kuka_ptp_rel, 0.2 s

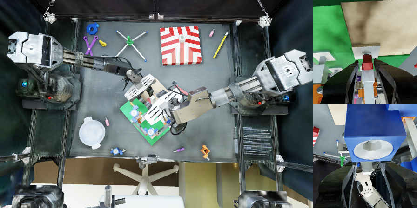R joints 21 11 -5 151 -73 75, -71 -3 222, 35 34 -87, -69 73 0, 34. L joints 6 16 23 -38 37 -101, -45 21 57, -36 -34 -87, 68 -73 0, 25. Camera -218 -22 935, 18 1 -98, 3 -100 0

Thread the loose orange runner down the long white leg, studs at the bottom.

R: PTP_REL {A1 1.11, A2 -0.79, A3 -1.04, A4 -0.08, A5 -2.15, A6 0.05}
R: GRIP(35.5)
L: PTP_REL {A1 0.50, A2 -2.04, A3 0.30, A4 1.38, A5 1.83, A6 -0.75}
L: GRIP(25.7)
